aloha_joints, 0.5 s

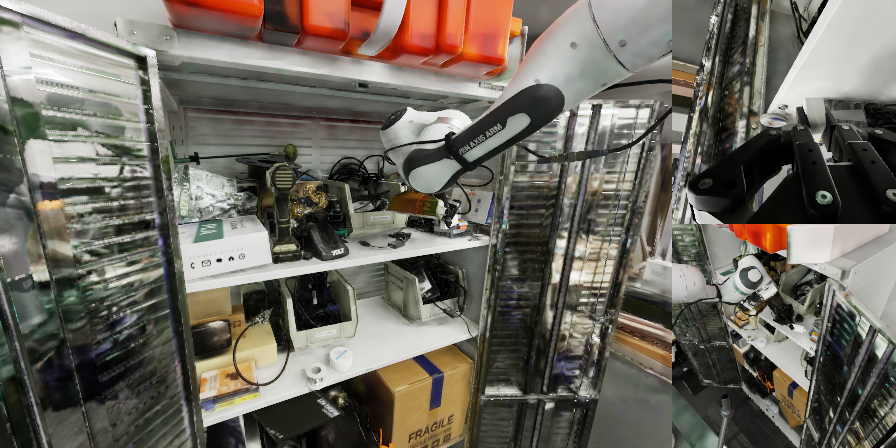R joints -3 18 3 -94 -48 113 95, 677 -169 389, 10 -67 -74, 98 18 -3, 16. Camera 162 450 545, 86 -46 -21, -47 -88 0
[-0.059, 0.312, 0.044, -1.644, -0.831, 1.969, 1.662, 0.18]

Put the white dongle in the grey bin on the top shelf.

[-0.045, 0.083, 0.059, -1.936, -1.020, 2.169, 1.460, 0.00]
